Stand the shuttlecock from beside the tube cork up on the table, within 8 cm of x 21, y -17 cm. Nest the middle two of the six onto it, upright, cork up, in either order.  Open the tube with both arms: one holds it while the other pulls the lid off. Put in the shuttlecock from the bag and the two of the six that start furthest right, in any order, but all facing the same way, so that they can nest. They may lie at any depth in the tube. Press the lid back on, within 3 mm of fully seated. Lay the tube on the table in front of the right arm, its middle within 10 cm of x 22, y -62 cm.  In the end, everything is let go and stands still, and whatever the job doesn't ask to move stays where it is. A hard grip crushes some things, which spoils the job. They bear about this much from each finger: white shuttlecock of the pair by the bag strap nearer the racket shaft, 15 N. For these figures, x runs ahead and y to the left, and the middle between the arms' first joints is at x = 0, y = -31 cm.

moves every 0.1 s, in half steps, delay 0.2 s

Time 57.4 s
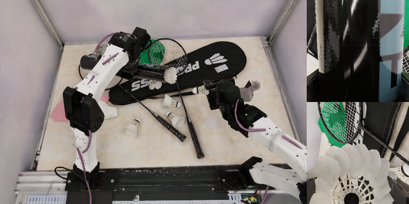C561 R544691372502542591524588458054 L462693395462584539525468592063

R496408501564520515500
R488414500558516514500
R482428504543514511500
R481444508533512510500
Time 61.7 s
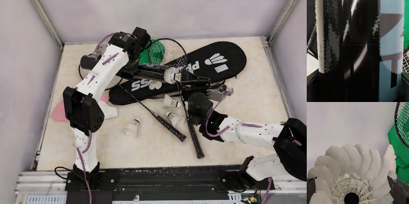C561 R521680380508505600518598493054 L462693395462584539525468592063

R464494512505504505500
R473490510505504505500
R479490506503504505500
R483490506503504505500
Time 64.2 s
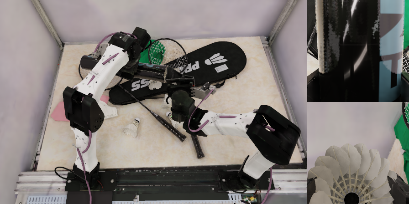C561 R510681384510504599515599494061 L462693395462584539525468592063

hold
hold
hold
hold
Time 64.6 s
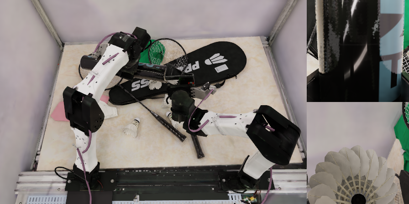C561 R510681384510504599515599494086 L462693395462584539525468592063

R505500483500502498500
R511500463500504498500
R512500442499504494500 L484500510501508494490
R517500427498504488500 L465500519501518487490
R517502443494502479500 L439500521503522485490
R513510463490498469500 L419484525508524482490
R510522480486496464500 L427470523514526481490
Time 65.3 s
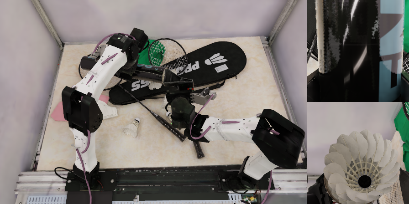C561 R508680375507504600517599495086 L457697396464586537527472592063

R503526493486494460500 L435468520517528484490
R494522501486490460500 L438474515518530486490
R485514507486486460500 L433482512518528488490
R488508509489488468500 L451482512516524490490
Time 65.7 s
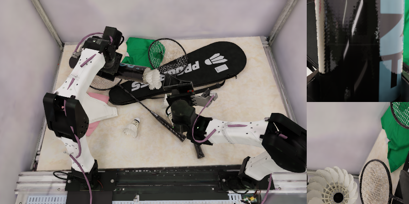C561 R509682373506508600531595490086 L443696397472587542531467589063

R490510512489488466495 L449478511521524492490
R493516518486488464495 L449476509523526493490
R495516524486486460491 L439480502523526495490
R490520529482484455491 L429474503528526498490
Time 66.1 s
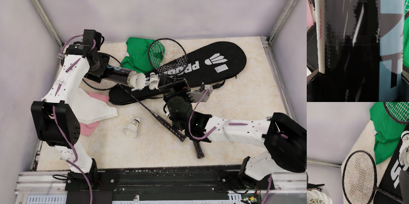C561 R506682374500512599544589489082 L432697395478586546537464586063

R486532531479480447491 L434470508531528500490
R482544532476478442492 L464470514529526500490
R482552532473476440495 L490470522524522499490
R484558530471476441500 L510472527520518500490
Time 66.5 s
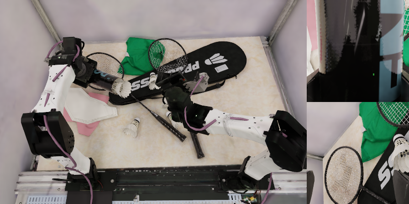C561 R503682379496519598560579488071 L419697392481583552541459582063

R486558530471474441500 L513476524516514499490
R488560529469474441500 L512480518514512497490
R490562529470474443500 L512480516514510497490
R490562529468472445500 L509482514512508498490
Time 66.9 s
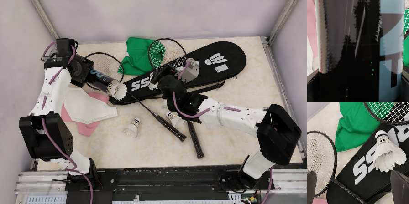C561 R500687385491531595579561487069 L418695393483582555545456578063

R491564526468472445500 L508484511510504498490
R492562528467472450500 L504488507506502499490
R490560529467474452500 L501494504
R490560531468474456500
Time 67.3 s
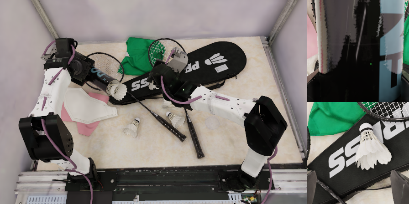C561 R496693391489545588591540492069 L420693395486579560547452574063

R490562533469474457500
R492570532467472458500
R493572534467472460500
R500560518473480469500
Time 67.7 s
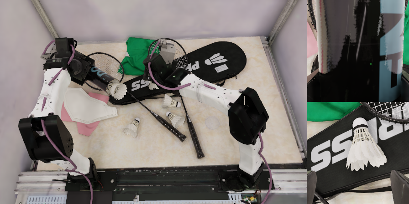C561 R492700398488558580597522499069 L420693395486578560547451574063

R502556512476482474500
R506550507479484478500
R501540516482486481500
R499540516485488485500
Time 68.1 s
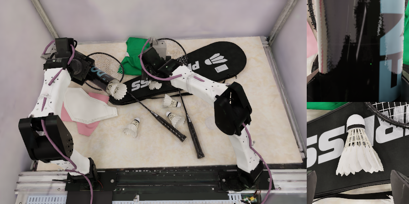C561 R490707402488568572599510507069 L420693395486578560547451574063

R508534511487494486500
R511530504487494488500
R509526504488494490500
R508524507490494490500
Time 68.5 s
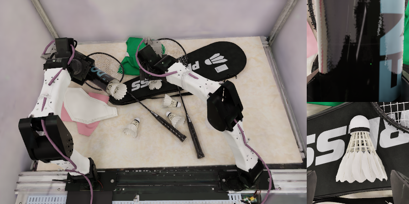C561 R489712404488573568599506512069 L420693395486578560547451574063

R508526509490496490500
R510530508490496490500
R509530506490496490500
R511524504492498491500
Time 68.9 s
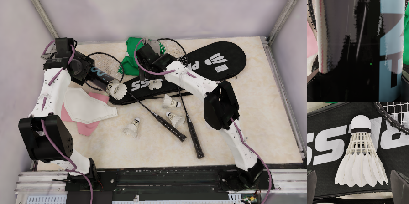C561 R488714405487575565599504515069 L420693395486579560547452574063

R511518504492500493500
R513512501495500495500
R511508502
R513510501
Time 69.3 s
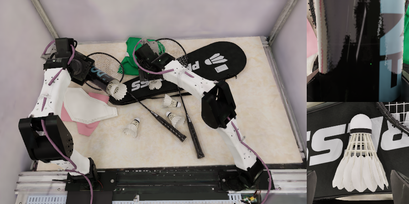C561 R487715405488577563599502517069 L420693395486579560547452574063

R513510501
R511508504
R507508503
R502506502
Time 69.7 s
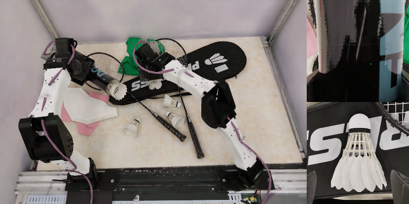C561 R489716405489577562599501516069 L420693395486579560547452574063

hold
hold
R496496501
R498496500
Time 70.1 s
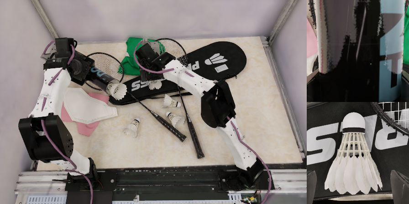C561 R489717405490578561599500516069 L420693395486579560547452574063

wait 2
R498508502502504502500
R497516505502506502500
R497532505502506502500
R500546502502508502500
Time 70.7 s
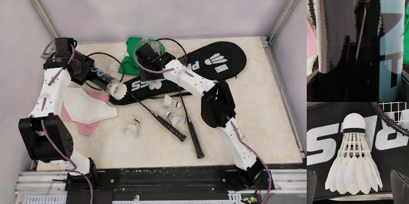C561 R489717406489578562599501516069 L420693395486579560547452574063

R502548500502508500500
R505544497502508500500
R502528502504506501500
R502526502504506501500
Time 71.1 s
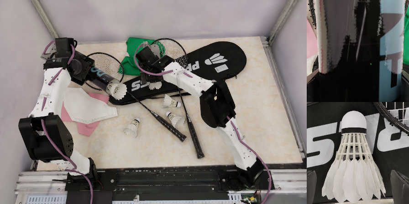C561 R490723405490579561599500515069 L420693395486579560547452574063

R502520500504506501500
R500512502504506501500
R502512500504506501500
R502514498504506501500
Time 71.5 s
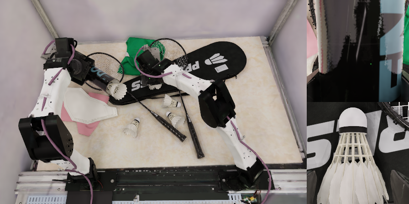C561 R490726405490579561599500515069 L420693395486579560547452574063

R503520495504506501500
R503514495504506501500
R502504500504506501500
R498492502505506503500
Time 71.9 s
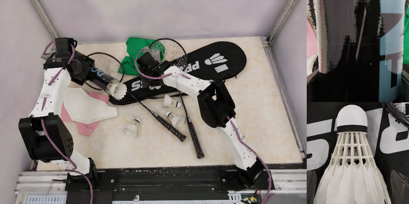C561 R490730404491579560599500515069 L420693395486579560547452574063

R498490502507506503500
R498490502507506503500
R498490502504506501500
R500492500504506501500
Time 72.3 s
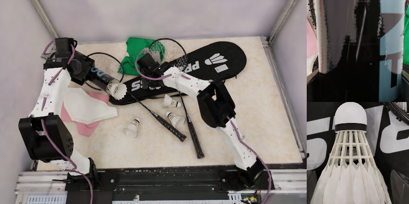C561 R490730404491579561599500515069 L420693395486579560547452574063

R500492498
R500492498
R499492496
R500490498
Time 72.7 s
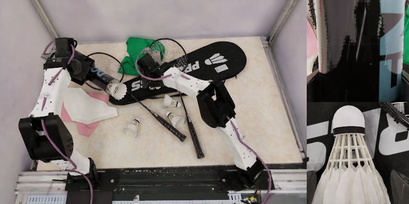C561 R490730405492578562599500512069 L420693395486579560547452574063

R500490500
R500490502
R500488502
R500488502500498502495
R500490502500498502495
R500492500500498500491
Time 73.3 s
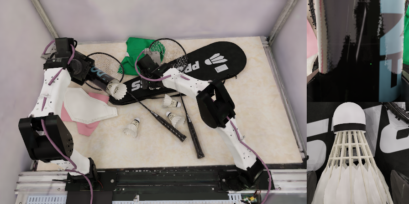C561 R490730404492578562599500512068 L420693395486579560547452574063

R500498500500498500491
R500502500500500500491
R500504500500500500491
R500502500500500500491
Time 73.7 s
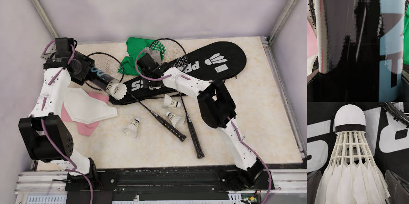C561 R490729404492577563599501512056 L420693395486579560547452574063

R500502500500500500491
R500502500500500500491
R500502500500500500495
R500502500500500500495
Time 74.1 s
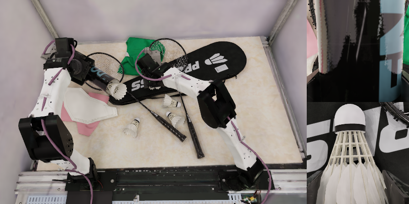C561 R490729404492577563599501512052 L420693395486579560547452574063

R499496494498500498495
R497488486495500497506
R492472479495500495500
R486458474492500493500
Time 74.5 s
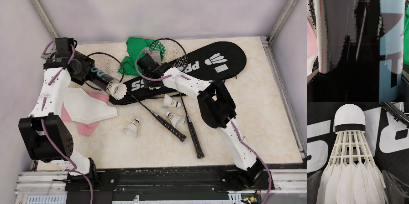C561 R490729404492577563599501512051 L420693395486579560547452574063

R480436473497496496500
R484430473500490498500
R504436469500476498500
R520424467504464501500
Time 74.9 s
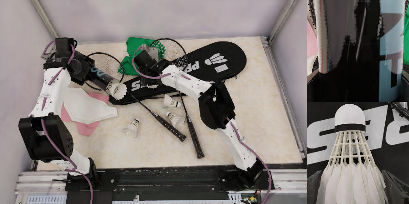C561 R486721402490578562599501515051 L420693395486579560547452574063

R537420462505452503500
R544422464506448507500
R534440477506454509500
R540460477503456505500
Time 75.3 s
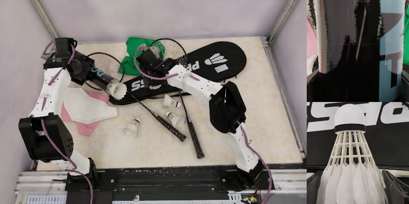C561 R492710394480577560595500532051 L420693395486579560547452574063

R543476471500454502500
R545484462498452500500
R548474457496450501500 L515504495494492499490
R549464459499450504500 L531506492487484499490
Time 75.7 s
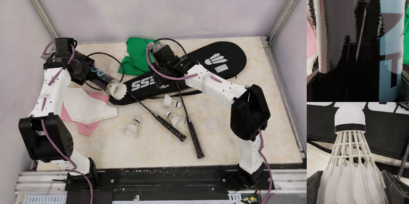C561 R502704389469577556588500548051 L420693395486579560547452574063

R545466460498452502500 L536508488483478497490
R549472451496450501500 L558510486481476498490
R550478447492448500500 L566512482479472498490
R549486443490448500500 L564512483480470500490
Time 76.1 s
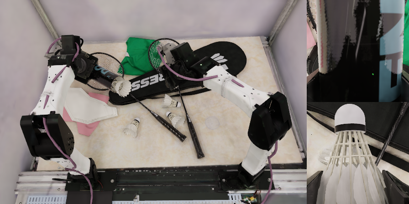C561 R511696384458575552577500563051 L426693396484581556543454578063

R552486444490450500500 L569510486480472504490
R550486445490450500500 L566512484481470508490
R548484445490450500500 L569512486484470510490
R531494455488460500500 L545512480486476509490
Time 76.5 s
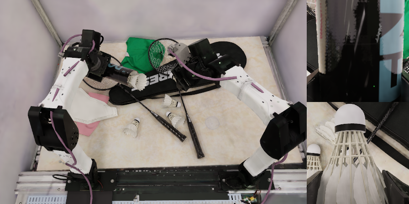C561 R521690378449575543564499577051 L440692397480584549536459584063

R531492453488460502500 L541512481488478511490
R535482454489460504500 L541510481489478515490
R544472454491458506500 L551506487491478516490
R539458461495462507500 L558510486492480518490
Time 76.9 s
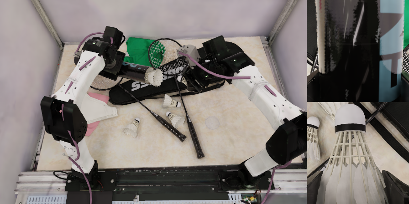C561 R528688373445577533551500586051 L451692397475586545530463588063

R524454468498464509500 L547514478492482518490
R510462471496468509500 L522512477492480520490
R492470479493474508500 L495510477493482518490
R479478486491480508500 L479508480493486516490
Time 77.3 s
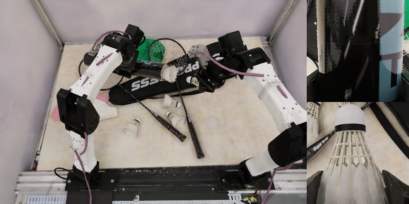C561 R536682371441576528541498591051 L465692398470585544527464589063

R472484494491484508500 L471508479493490514490
R473496497489488506500 L474506481493492514490
R471508500485490505500 L476506484494494511490
R467512499485490505500 L476506484494496511490
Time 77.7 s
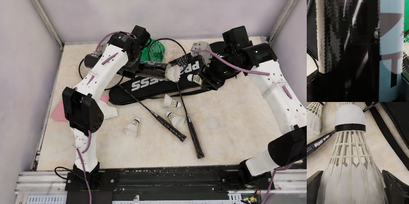C561 R536677370439575528537495593051 L465693397467584542524465590063

R464510501485492505500 L481508488494498511490
R462508502487492507500 L485508489495498507490
R466508503487494507500 L490508492497498505490
R472512502487496505500 L495506495
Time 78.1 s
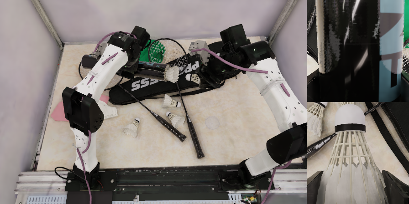C561 R534676371439575526535496594051 L463692396463584540524467591063

R476512501487496505500 L497506496
R478512503487496505500 L499506496
R480512502487496505500 L502506498
R480512502487496505500 L502504498
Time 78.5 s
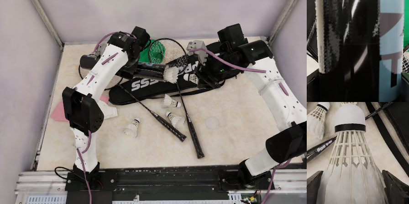C561 R533676370439575525534496594051 L462693396462583540524467591063

R482512500487496505500
R486508493491496504500
R492500491495498503500
R496496493
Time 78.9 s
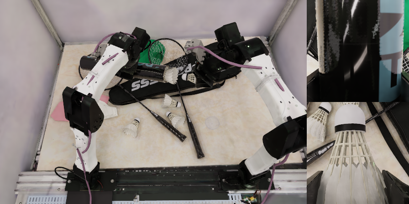C561 R531678372438576521533501594051 L462693395461584539524468592063

R499496496
R500496500
R502496500
R502496502
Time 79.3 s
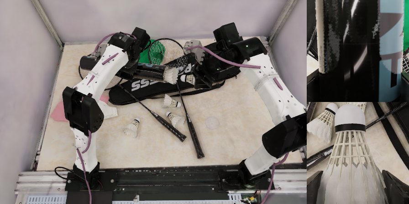C561 R530678371437575519533503594051 L462693395461584539524468592063

R502496502
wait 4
R495500505
R488502511
R477506517502502500500
R470512523
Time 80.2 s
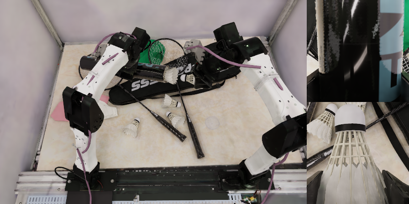C561 R530677371437575520533502594051 L462693395461584539524468592063

R463520528
R460522535500506498500
R458522535502506498500
R458518535504506497500
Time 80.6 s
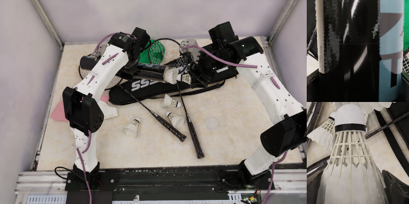C561 R525678371435574518531504595051 L462693395461584539524468592063

R458518535505506497500
R458518535505506495500
R458518535503506495500
R459520537503506495500
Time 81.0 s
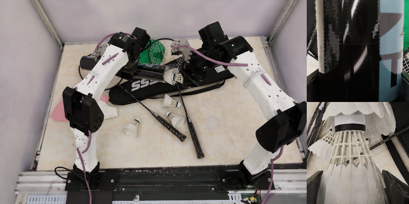C561 R518679373435574518531504595051 L462693395461584539524468592063

R459520537504506497500
R462520534503506495500
R472518530505506497500
R475514528505506497500
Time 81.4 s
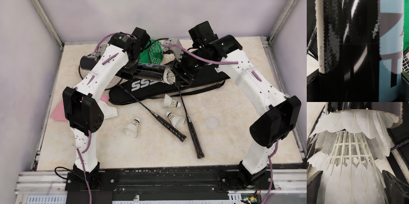C561 R512681376435574517531505595051 L462693395461583539524468592063

R479514525505506497500
R477516527504504497500
R477516527504504497500
R477516527504504497500
